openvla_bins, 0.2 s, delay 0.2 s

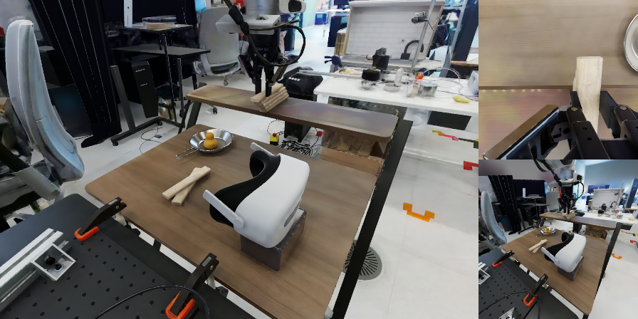R 63 -179 656, 4 84 55, -83 -28 49, 23. Camera 404, -4 -83 -55

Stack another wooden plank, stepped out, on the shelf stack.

128 128 128 128 128 128 1
